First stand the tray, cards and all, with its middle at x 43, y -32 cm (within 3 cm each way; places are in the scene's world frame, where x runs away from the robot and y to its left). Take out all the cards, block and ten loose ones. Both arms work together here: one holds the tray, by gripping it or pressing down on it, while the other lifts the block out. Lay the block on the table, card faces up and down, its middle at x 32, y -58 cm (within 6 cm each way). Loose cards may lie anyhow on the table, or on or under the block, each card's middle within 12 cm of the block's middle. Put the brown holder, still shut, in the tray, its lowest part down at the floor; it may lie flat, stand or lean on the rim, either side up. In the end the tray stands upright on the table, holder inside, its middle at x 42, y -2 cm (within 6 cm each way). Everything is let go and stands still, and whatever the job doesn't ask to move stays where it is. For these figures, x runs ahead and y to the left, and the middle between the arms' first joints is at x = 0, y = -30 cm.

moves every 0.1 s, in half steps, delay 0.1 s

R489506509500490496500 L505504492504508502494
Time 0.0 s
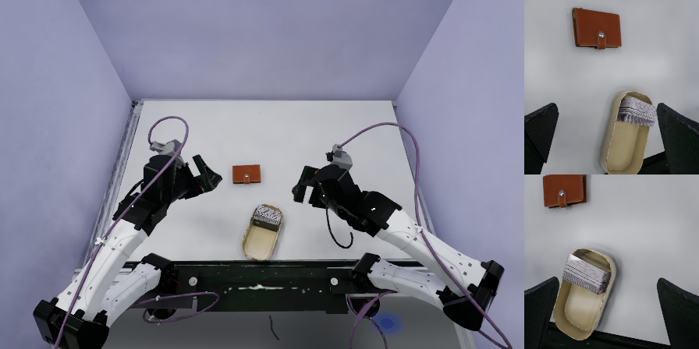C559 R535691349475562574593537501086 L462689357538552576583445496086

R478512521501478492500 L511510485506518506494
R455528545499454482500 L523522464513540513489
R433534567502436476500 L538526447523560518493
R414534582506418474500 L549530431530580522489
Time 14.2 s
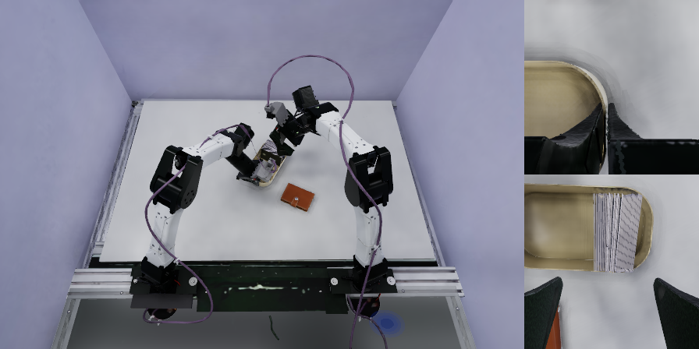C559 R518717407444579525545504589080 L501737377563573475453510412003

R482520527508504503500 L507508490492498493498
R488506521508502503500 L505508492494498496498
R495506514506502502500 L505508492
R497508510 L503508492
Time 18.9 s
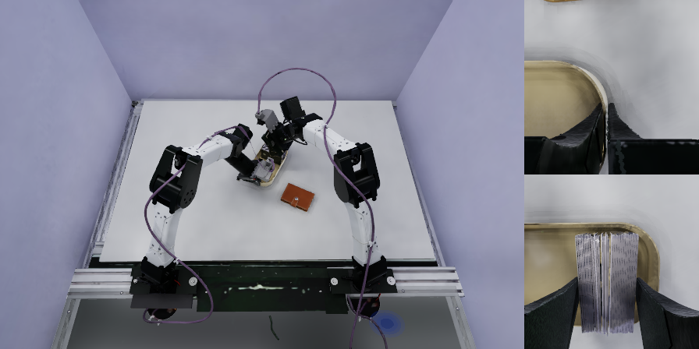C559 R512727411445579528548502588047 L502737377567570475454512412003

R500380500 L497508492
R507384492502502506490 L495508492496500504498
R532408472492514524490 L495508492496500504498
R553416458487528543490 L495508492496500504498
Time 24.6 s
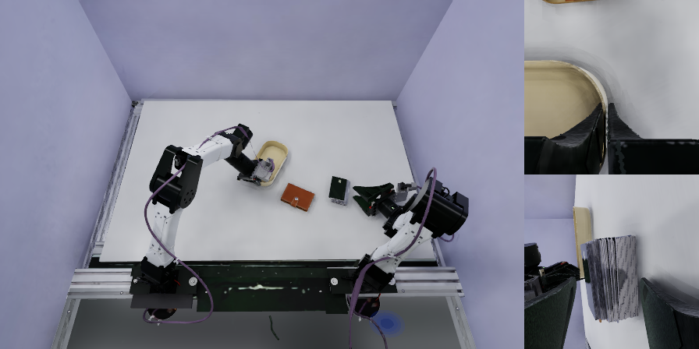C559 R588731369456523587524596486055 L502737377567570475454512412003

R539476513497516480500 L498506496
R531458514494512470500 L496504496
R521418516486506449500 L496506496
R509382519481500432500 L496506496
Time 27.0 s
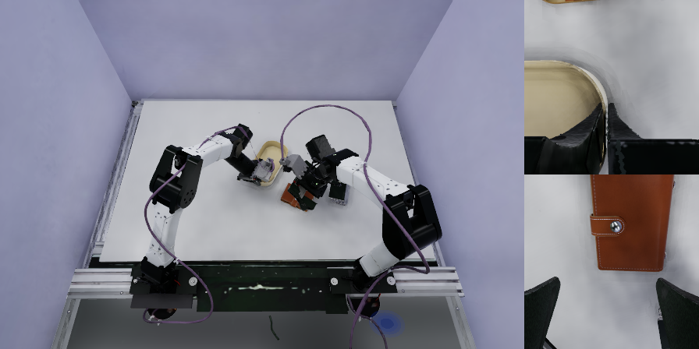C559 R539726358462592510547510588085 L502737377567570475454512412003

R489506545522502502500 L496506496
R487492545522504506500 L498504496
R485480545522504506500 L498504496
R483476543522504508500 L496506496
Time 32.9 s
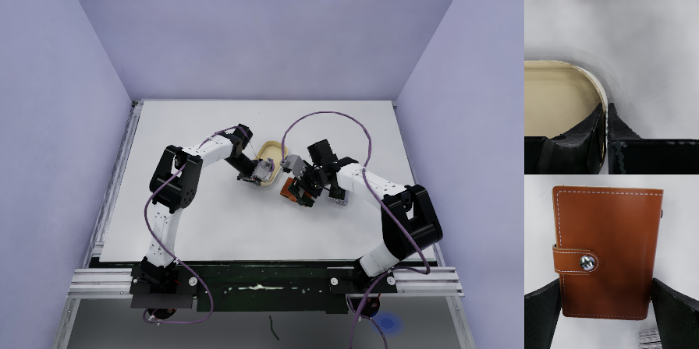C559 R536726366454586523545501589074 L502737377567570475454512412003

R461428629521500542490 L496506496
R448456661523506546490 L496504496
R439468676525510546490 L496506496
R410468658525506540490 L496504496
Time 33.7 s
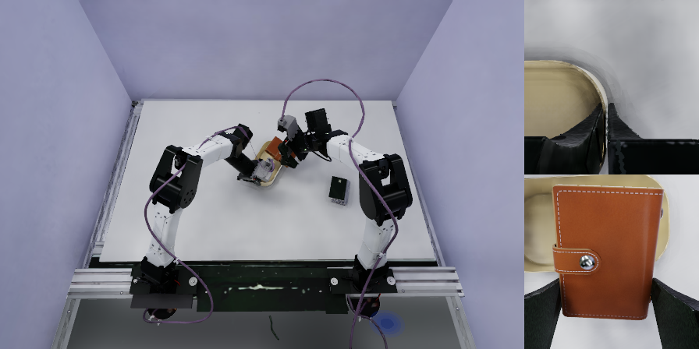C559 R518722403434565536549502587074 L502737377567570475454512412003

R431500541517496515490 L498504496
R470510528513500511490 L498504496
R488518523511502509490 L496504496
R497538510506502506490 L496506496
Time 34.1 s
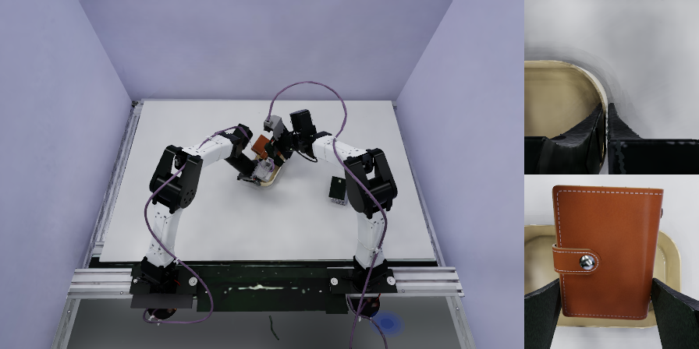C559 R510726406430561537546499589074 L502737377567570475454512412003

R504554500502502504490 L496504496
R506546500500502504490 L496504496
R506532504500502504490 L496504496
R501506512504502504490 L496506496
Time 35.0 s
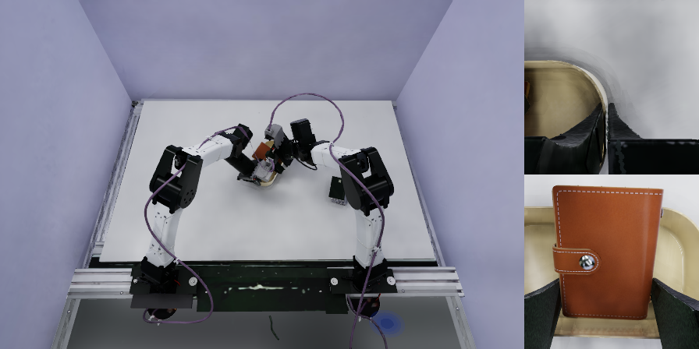C559 R511734404430562535546501589074 L502737377567570475454512412003

R501504508 L496504496
R504504506 L496504496
R504504504 L496504496
R504504502 L496504496
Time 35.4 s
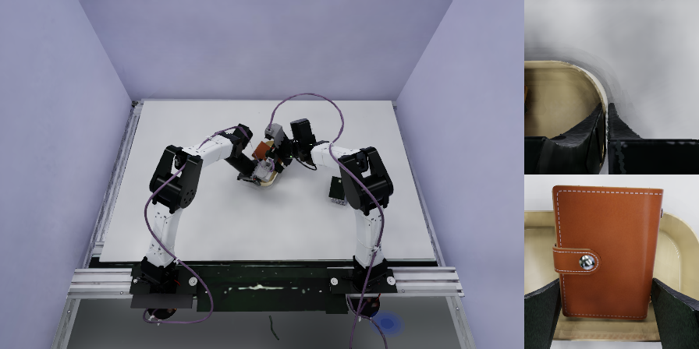C559 R511734405429561536546501589074 L502737377567570475454512412003

R504504502 L496506496
R504504500 L496504496
R504504500 L496504496
R504504500 L496506496
R504504500 L496506496
R504504500 L496504496
R504504500 L496504496
R504504500 L496504496
R504504500 L496504496
R504504500500502498514 L496504496
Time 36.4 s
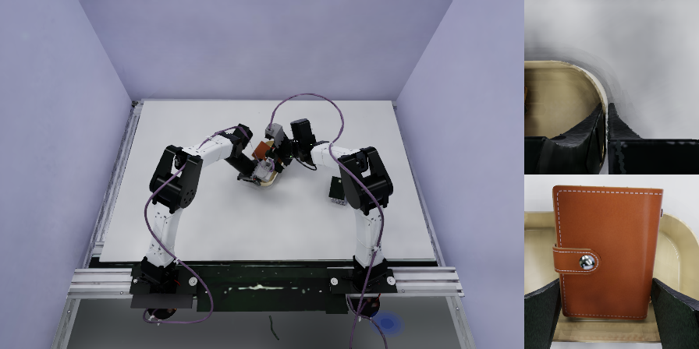C559 R511735405429560536546501589074 L502737377567570475454512412003

R504502500500502500513 L496504496
R504502500500502500513 L496506496
R504502498 L496504496
R504502496 L496504496
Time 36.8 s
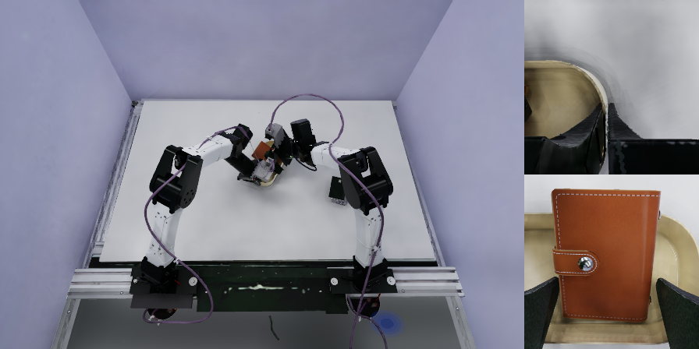C559 R511735405429560537546500589085 L502737377567570475454512412003

R504502496 L496504496
R504502496 L496504496
R504486496 L496504496
R504470494 L496504496
R511432493 L496504496
R515394489 L496504496
R538364477 L493496489494500504498
R554340472 L487486485492500505498
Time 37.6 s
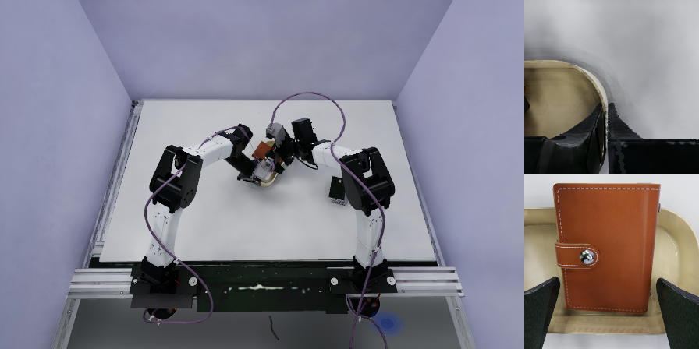C559 R514732403432564535549504587085 L502737377567570475454512412003

R569332461510496505500 L485458487492500505498
R578340447512492507500 L481432491492498505498
R562372442510488507500 L468412506500490500498
R543408439506484506500 L458394527510482495498
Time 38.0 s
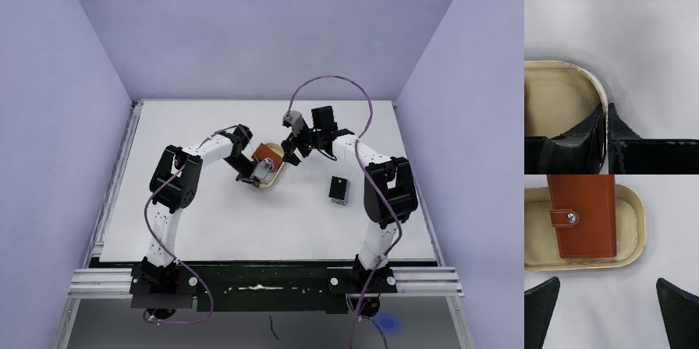C559 R530712401434563542554500584085 L500736375564571471452507413003

R506442450502482506500 L416400526513468493498
R483462461502482506500 L376404521513454493498
R474464470503484508500 L348412519515446493498
R474460478507484509500 L344422527519444491498
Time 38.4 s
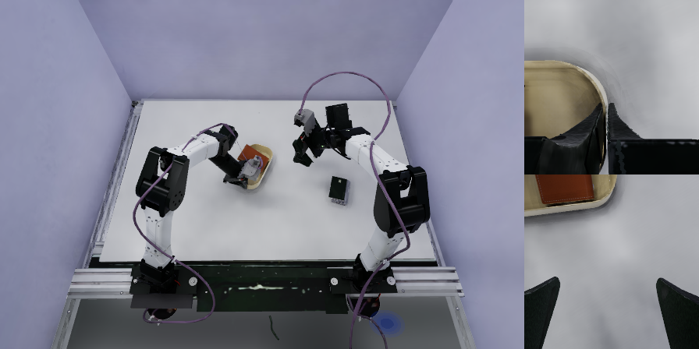C559 R534710397435565539553502585085 L482733371566572477468499405003

R471456482507486511500 L349430533525444492498
R471452486509486511500 L351436537529446492498
R473454488509488511500 L358440548533448492498
R480460493510490507500 L362444556536450495498
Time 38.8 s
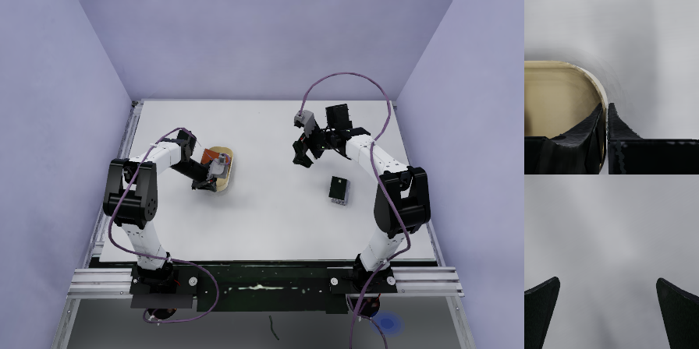C559 R533708395432563538550503586085 L457731369569573496497497400003

R486474497506494504500 L397462561538462497498
R490490499 L428476557538474499498
R494498502 L464490552534486498498
R496500506 L485500545528494498498
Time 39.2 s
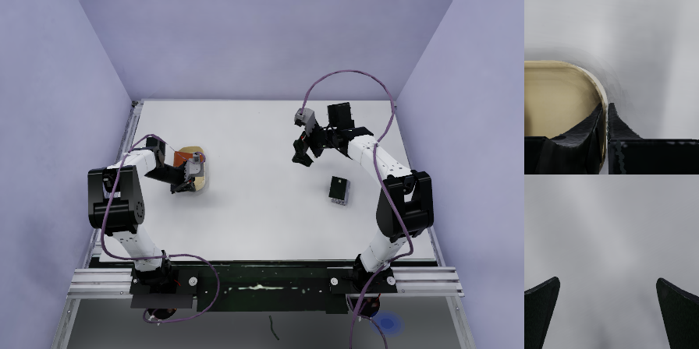C559 R532705394430561537548502588085 L444734371568572511513502401003

R500498506 L491504535522496498498
R499500508 L494508526514494497498
R502502506 L495506520510494497498
R502506504 L495504514504494496498
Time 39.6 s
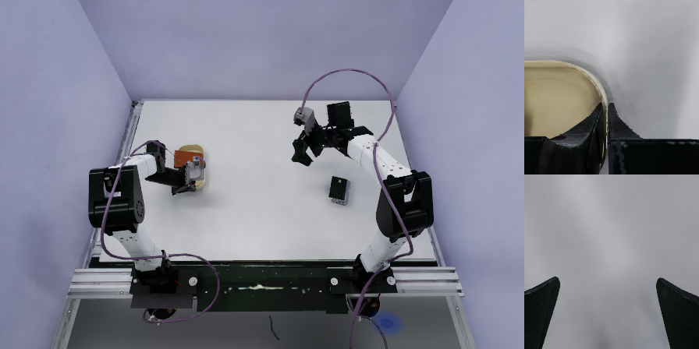C559 R531704395429560537548501588085 L443737373568572515513509401003

R502508502 L493502512502494498498
R502510502 L493502510502494498498
R502510502 L493502510502494498498
R502508502 L493502510502494498498
R502508502 L493502510502494498498
R502508502 L493502510502494500498
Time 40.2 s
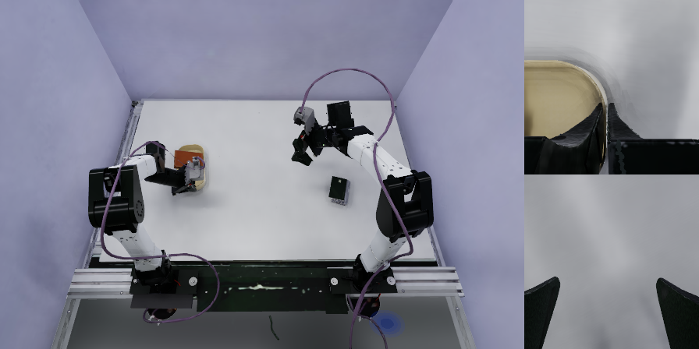C559 R531704395429560537548501588085 L443737373569571516513509401003

R502506502 L493502510502494500498
L493502510502494500498
L493502510502494500498
L493502510502494500498
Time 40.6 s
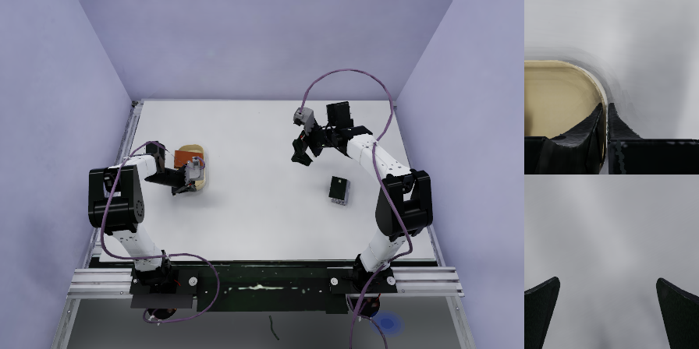C559 R532705395430561537548501588085 L443737373569571516513509401003

L493502510502494500498
L493502510502494500498
L493502510502494500498
L493502510502494500528
L493502510502494500528
L493500510502494500523
L489496519506494502500
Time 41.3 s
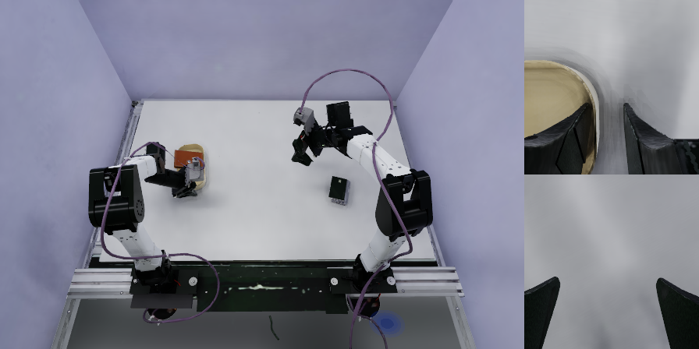C559 R532705395430561537548501588085 L444738372570570514513507401028

L489496519506494502500
L489496519506494502500
L489496519506494502500
L491474517506496502500
L493452516508496503500
L489414509508496503500
L485376509508496503500
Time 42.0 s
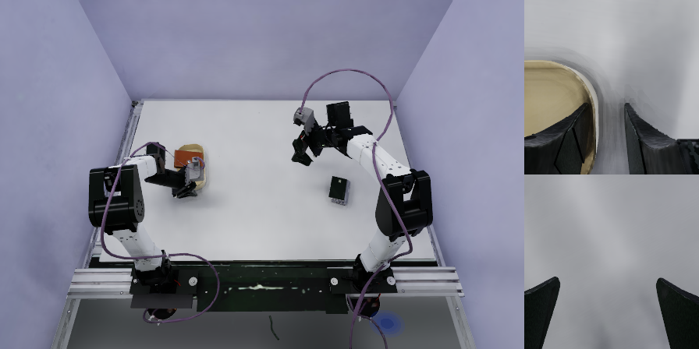C559 R532705395430561537548501588085 L444738372570570514514506401029

L475352508510496503500
L467340514516496501500
L473376512516496499500
L484414505514500499500
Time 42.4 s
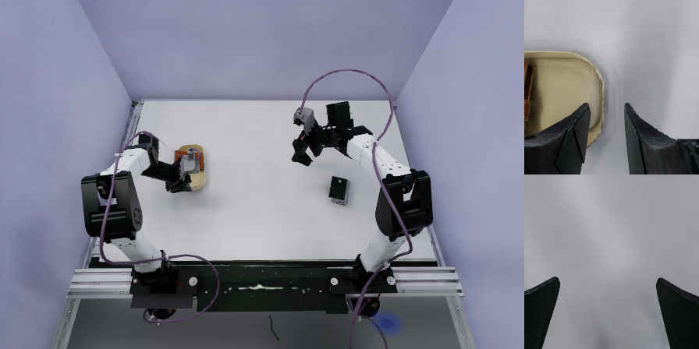C559 R532705395430561537548501588085 L441725371568572514516504401029

L496440506512502499500
L497446516516502499500
L496444524520500499500
L496444528522500500500
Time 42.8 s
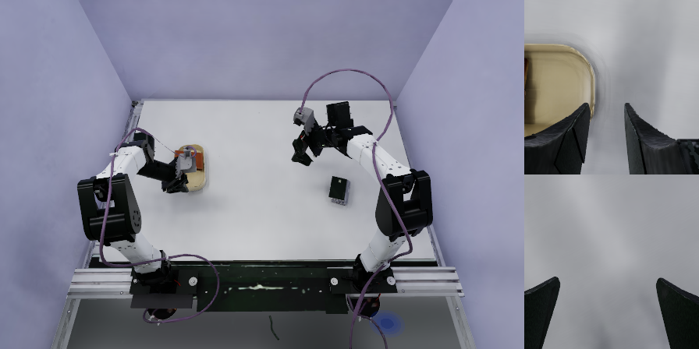C559 R532705395430561537548501588085 L440723369568572511516501401029

L496448528522500500500
L499458520516500499500
L501478510508500497500
L504496502
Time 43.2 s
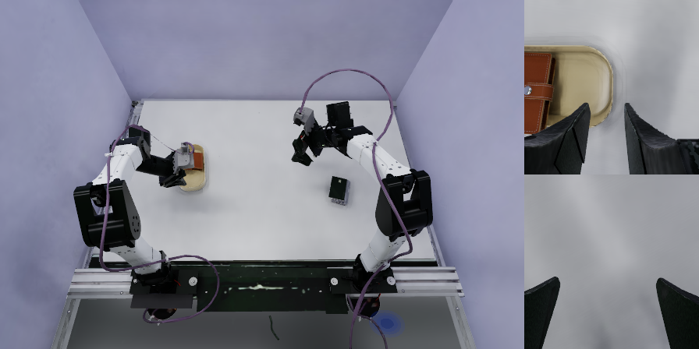C559 R532705395430561537548501588085 L439716372567572518516510402029

L504504498
L504504500
L504504498
L504506498
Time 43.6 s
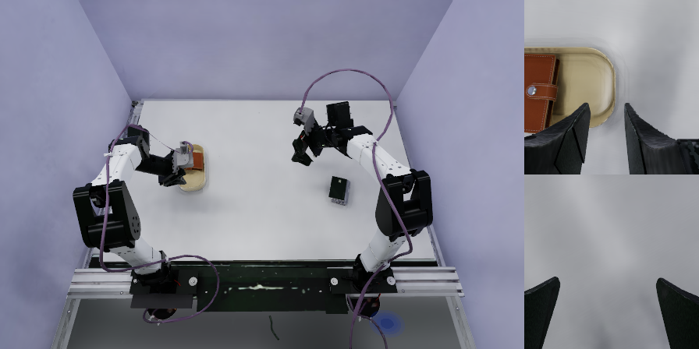C559 R532705395430561537548501588085 L439715372568571519516511402029

L502506498
L502506498
L500508498
L500508498
L500508498
L500506498
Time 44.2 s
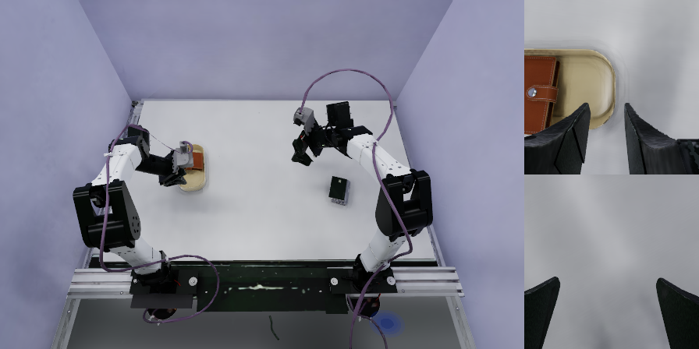C559 R532705395430561537548501588085 L439715372569570519516511402029

L500504498
hold
hold
hold
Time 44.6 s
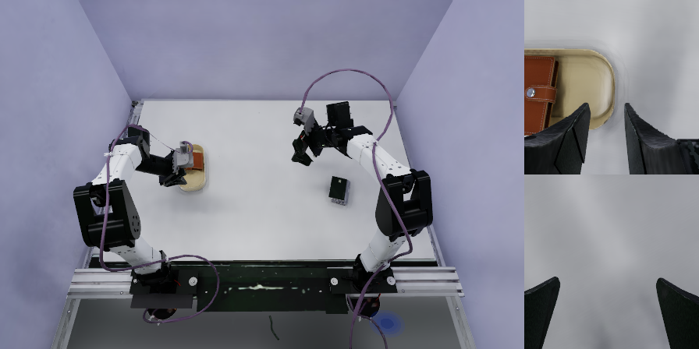C559 R532705395430561537548501588085 L439716372569570518516510402029

hold
hold
hold
hold
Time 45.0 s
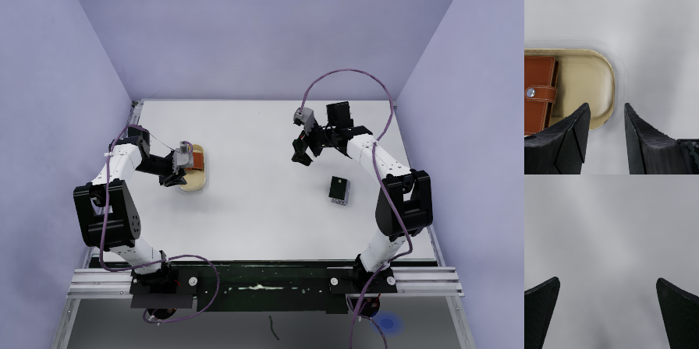C559 R532705395430561537548501588085 L439716372569570518516510402029

hold
hold
hold
hold
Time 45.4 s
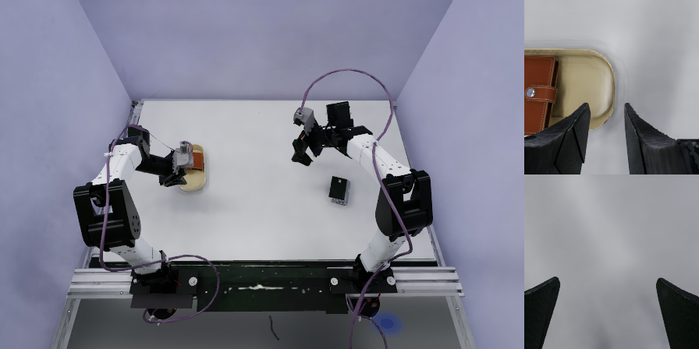C559 R532705395430561537548501588085 L439716372569570518516510402029

hold
hold
hold
hold
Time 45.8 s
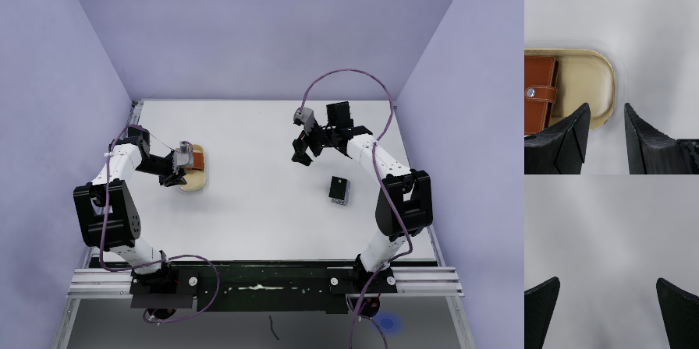C559 R532705395430561537548501588085 L439716372569570518516510402029

done
